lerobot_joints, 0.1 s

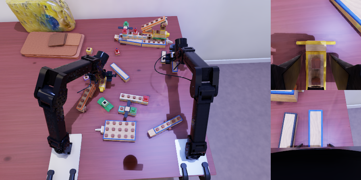R joints 5 131 100 -30 3 5, 549 -264 21, 50 0 -87, 0 -100 0, 61. L joints -21 116 78 -39 -4 -18, 398 171 20, 26 0 -97, -3 -100 -1, 49. Camera -110 -43 851, 47 2 -88, 4 -100 0
{"right_j1.pos": 4.7, "right_j2.pos": 130.5, "right_j3.pos": 100.4, "right_j4.pos": -30.3, "right_j5.pos": 2.7, "right_j6.pos": 4.7, "right_grip.pos": 69, "left_j1.pos": -21.4, "left_j2.pos": 116.1, "left_j3.pos": 78.2, "left_j4.pos": -38.7, "left_j5.pos": -3.9, "left_j6.pos": -18.3, "left_grip.pos": 56}

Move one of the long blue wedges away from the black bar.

{"right_j1.pos": 4.6, "right_j2.pos": 131.8, "right_j3.pos": 101.2, "right_j4.pos": -29.7, "right_j5.pos": 2.7, "right_j6.pos": 4.4, "right_grip.pos": 70, "left_j1.pos": -21.4, "left_j2.pos": 116.1, "left_j3.pos": 78.2, "left_j4.pos": -38.7, "left_j5.pos": -3.9, "left_j6.pos": -18.3, "left_grip.pos": 56}
